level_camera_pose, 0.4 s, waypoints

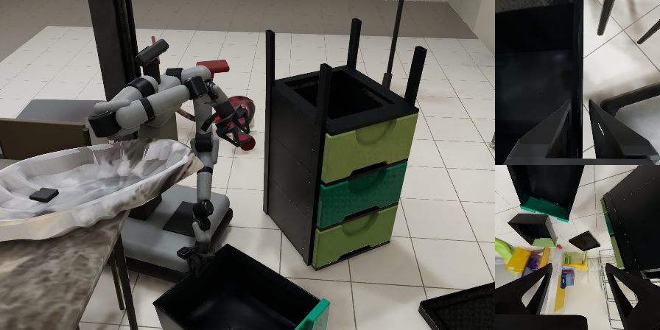R -18 840 1393, 51 83 -20, 33 2 94, 89. L -202 1409 1322, -25 85 -46, -76 12 64, 29. Camera 1589, 0 56 83, 100 0 0
R496710598551583480533502594089 L449852581475585454424512564029

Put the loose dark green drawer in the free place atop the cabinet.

L449852580475586454424512563000
